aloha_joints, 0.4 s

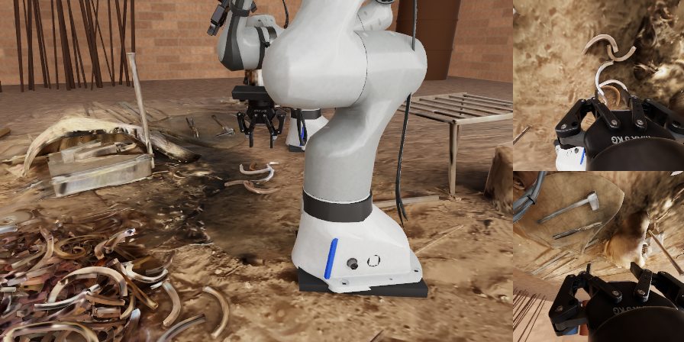R joints -3 -64 -6 -160 -2 127 -7, 354 -431 406, 50 1 -86, -2 100 0, 88. L joints -68 4 -2 -145 0 148 31, 148 -49 99, -1 1 -100, 98 -18 -1, 57. Camera 98 936 383, 6 -94 -35, -100 -6 0
[-1.191, 0.068, -0.043, -2.530, -0.003, 2.582, 0.534, 0.65, -0.051, -1.110, -0.104, -2.797, -0.034, 2.212, -0.115, 1.00]

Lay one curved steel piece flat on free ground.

[-1.205, 0.087, -0.069, -2.619, 0.013, 2.703, 0.692, 0.37, -0.051, -1.110, -0.104, -2.797, -0.034, 2.212, -0.115, 1.00]
